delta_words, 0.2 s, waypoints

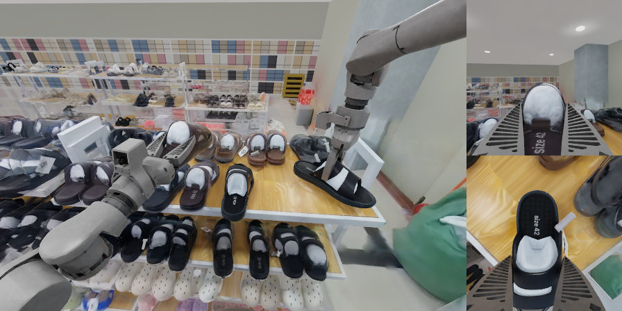R 358 417 539, 1 100 -1, 73 0 68, 92. L -159 263 494, 26 -8 96, 96 0 -27, 78. Base. Camera 515, 0 55 84, 100 0 0

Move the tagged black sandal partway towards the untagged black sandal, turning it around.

R left 20 near 10 ccw 11 close 40 L right 0 tipaway 0 close 39 B500500499
